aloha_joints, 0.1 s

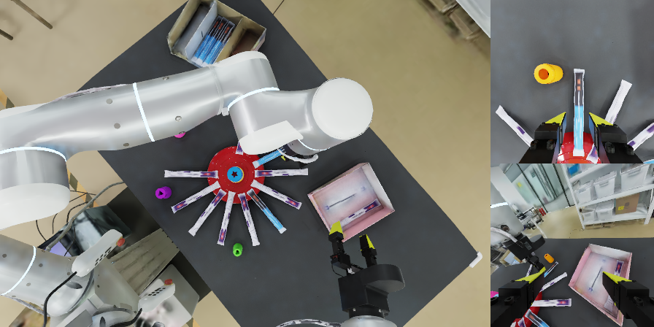R joints 29 -26 -25 122 -14 89 -3, 704 -264 201, 56 53 -64, 37 -85 -37, 85. L joints -21 -88 27 31 15 3 -10, 735 -12 61, -15 3 -99, -21 -98 1, 33. Camera 601 -7 845, 3 4 -100, 77 -64 0
[-0.373, -1.529, 0.463, 0.536, 0.255, 0.056, -0.172, 0.39, 0.499, -0.454, -0.434, 2.122, -0.252, 1.546, -0.050, 1.00]

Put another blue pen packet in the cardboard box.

[-0.373, -1.539, 0.462, 0.528, 0.253, 0.057, -0.178, 0.41, 0.499, -0.454, -0.434, 2.122, -0.252, 1.546, -0.050, 1.00]
